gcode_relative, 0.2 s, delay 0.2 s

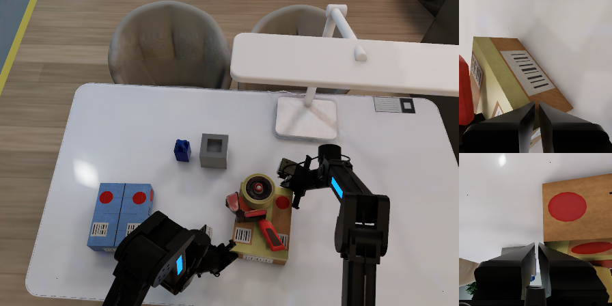R 533 -178 78, 21 61 -77, -95 32 -1, 0. L 310 -28 64, 29 -70 -65, -31 58 -76, 0. Camera 67 -26 1104, 49 2 -87, 3 -100 -1

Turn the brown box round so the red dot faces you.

T1 G91 G1 X-29.3 Y-16.0 Z0.9 A0.1 B-0.2 C-0.1 S0.1
T2 G91 G1 X28.9 Y11.0 Z-0.1 A0.0 B0.2 C-0.2 S0.0
